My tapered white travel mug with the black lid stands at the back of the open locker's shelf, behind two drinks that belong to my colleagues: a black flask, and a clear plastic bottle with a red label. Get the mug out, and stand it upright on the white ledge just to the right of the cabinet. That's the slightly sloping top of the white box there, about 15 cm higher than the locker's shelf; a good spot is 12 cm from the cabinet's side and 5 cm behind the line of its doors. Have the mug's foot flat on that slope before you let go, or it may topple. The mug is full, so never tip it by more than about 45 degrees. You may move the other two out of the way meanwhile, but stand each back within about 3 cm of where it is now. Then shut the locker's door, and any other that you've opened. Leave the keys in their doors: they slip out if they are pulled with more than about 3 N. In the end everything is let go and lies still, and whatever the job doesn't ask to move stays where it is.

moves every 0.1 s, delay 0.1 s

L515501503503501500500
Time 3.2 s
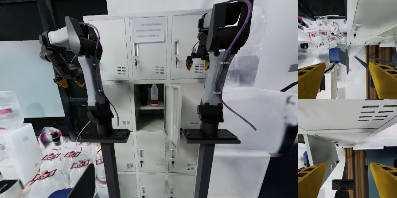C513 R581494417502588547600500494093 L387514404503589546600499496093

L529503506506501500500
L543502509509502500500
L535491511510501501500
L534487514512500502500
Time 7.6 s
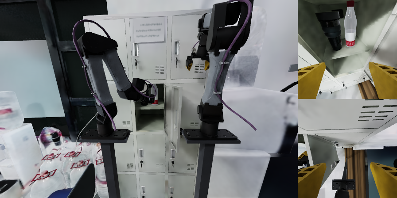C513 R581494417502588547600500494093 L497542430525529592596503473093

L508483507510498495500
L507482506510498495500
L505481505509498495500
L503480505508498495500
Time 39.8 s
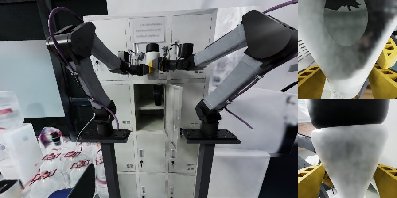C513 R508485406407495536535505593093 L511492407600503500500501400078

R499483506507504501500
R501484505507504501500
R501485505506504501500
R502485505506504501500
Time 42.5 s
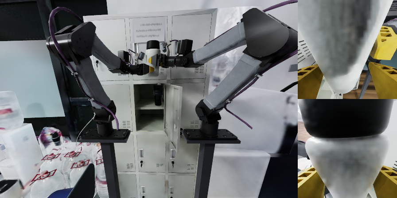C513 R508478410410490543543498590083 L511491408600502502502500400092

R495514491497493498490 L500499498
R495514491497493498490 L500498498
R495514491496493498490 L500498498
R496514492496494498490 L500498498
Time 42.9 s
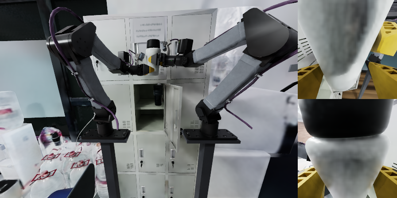C513 R508478410410489542543498590083 L511492408600503502502499400092

R497512493496495498490 L500497498
R498509495497497499490 L500497498
R514507497497503499490 L491497498
R530507498497508499490 L481497498
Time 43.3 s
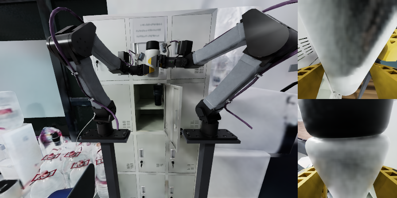C513 R507480408408491539539499592083 L511492408600503502502499400092

R543505499497513499490 L473497498
R532504499497510499490 L479498495
R530508501495511499490 L483508496501498502500
R533513506493514499490 L484519500500493504500
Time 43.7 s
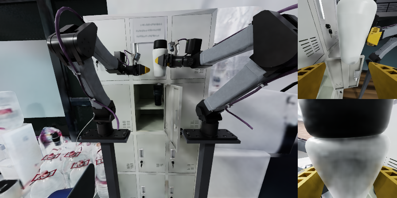C513 R519479407414489549550496587083 L504492409600502504504500400092

R534515508492515499490 L484522504499490505500
R538511509494518499490 L487530508498485506500
R540510509494520500490 L490535514498481507500
R533511509494517500490 L491530514498482507500
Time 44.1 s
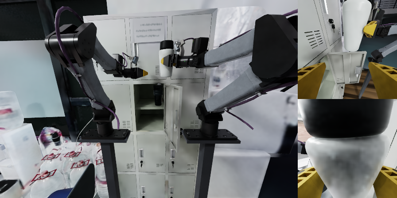C513 R531480409424490564564497576083 L500500410599507515515498401092

R535511510494518501490 L491530519499479507500
R539511513494521501490 L490532522501477508500
R535511513494519501490 L491527518501480507500
R537510513494520501490 L493525523503479506500
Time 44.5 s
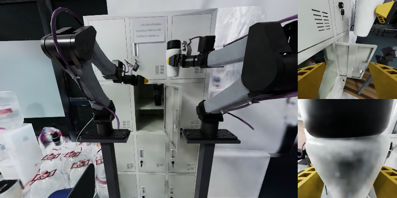C513 R540480409434490574575496566083 L498510413594514530531494405092

R539510513495521502490 L495524526505478505500
R537509512496520502490 L497521523505481504500
R539508511496521502490 L497521528505479503500
R540508511496521502490 L499522533506478501500
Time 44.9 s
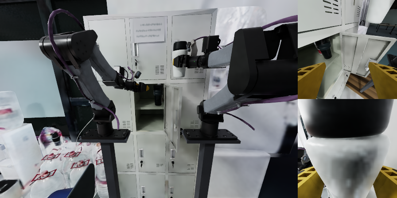C513 R550481412447490584585498553083 L497521417587520545546495412092

R542507510497521501490 L500524532506478500500
R545508510497521502490 L500522534507477499492
R547508509497521502490 L500515537511476498492
R549508509497521502490 L500511539513476497500
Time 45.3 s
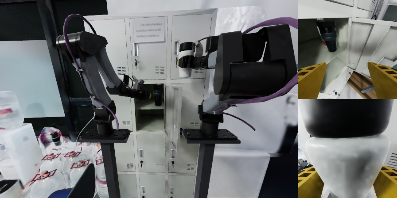C513 R563482414466491594594499534083 L500537424577525559562494422085

R550507508498520501490 L501509540513476496500
R551508509498518501490 L502503541515477495500
R552508508499517501490 L503500542516477494500
R537504506500511501490 L501488536516482493500
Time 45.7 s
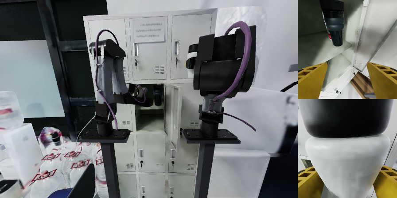C513 R579485416486493599599501514083 L502552431565528571575496434085

R534502504501509500490 L505478540517485493494
R535500503502508499490 L509475542517487493494
R544501503502509499490 L516484544514489494500
R534501503501507500490 L511491533509492496500
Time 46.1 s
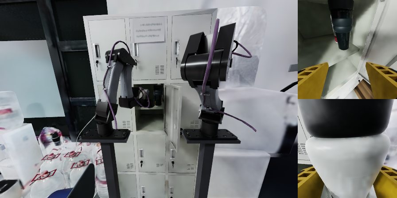C513 R589486417495494600600501505083 L505552440558519579581499441079

R532501503501506500490 L511491531508493496500
R534499502502507499490 L512490532509494495500
R542497501503509498490 L518493537509496495500
R533495501503508498490 L514495528507497496500
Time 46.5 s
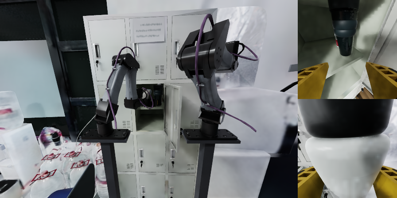C513 R601489418504495600600502496083 L509552449555514582583500444079

R534495502503508499490 L513497525506496497511
R537492502503508498490 L513501524506496497511
R546490501503511497490 L517506528506496497506
R536488501503509497490 L512505521505496497500
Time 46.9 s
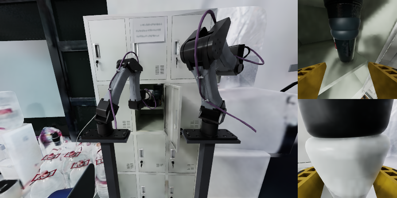C513 R612493419512497599599504488083 L514554456555511583583500445089

R536485503504509496490 L506498514504496498500
R540483504504510495490 L501492508505496498500
R551485506504512495490 L500490507505497498500
R542486503503511496490 L501490507505497498500
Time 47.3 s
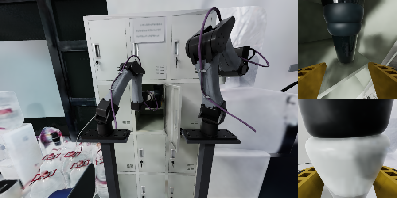C513 R624495420518497598598505482083 L516557459554511583584500446090

R539487510504511495490 L501490507505497497500
R539487517504511493490 L501492505504498498500
R543488522503512493490 L500497502
R539491529503511493490
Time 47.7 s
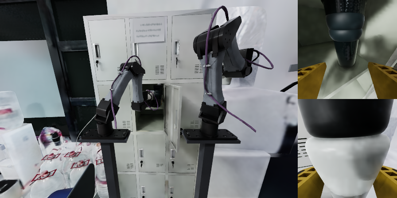C513 R633497423525497597597504476083 L516555461553506585585500447090

R532490535503509492490
R527489534503508491490
R525489536503508491490
R524490537503508491490
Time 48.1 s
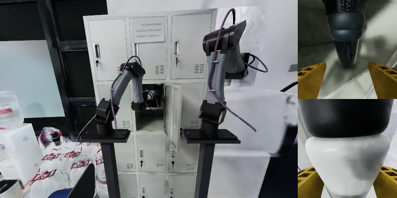C513 R640499434528498596596503472083 L516555461552506585585500448090

R522489535503507491490
R522491537503507491490
R523492538503507491490
R522491535503507491490
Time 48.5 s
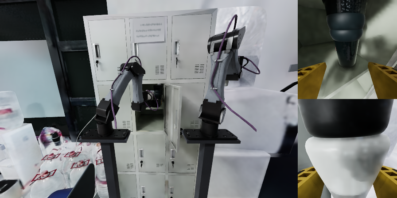C513 R644501445530497595596499470083 L516555461552506585585500448090

R519498529503506493490
R516502522503506493490
R514503518503506494490
R511499513503505494490
